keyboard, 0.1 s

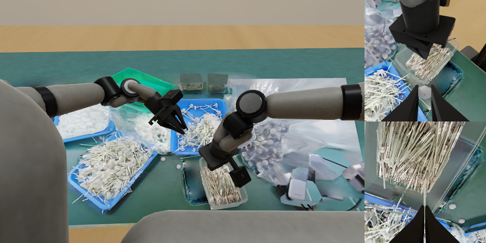R 100 509 306, -6 99 11, -86 0 -51, 1. L 3 408 363, 71 57 -42, -58 13 -81, 14. Base. Camera 621, 0 72 70, 100 0 0

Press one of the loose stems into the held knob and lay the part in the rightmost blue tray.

R> a2 r5 i3 q3 j1 x1 L> x5
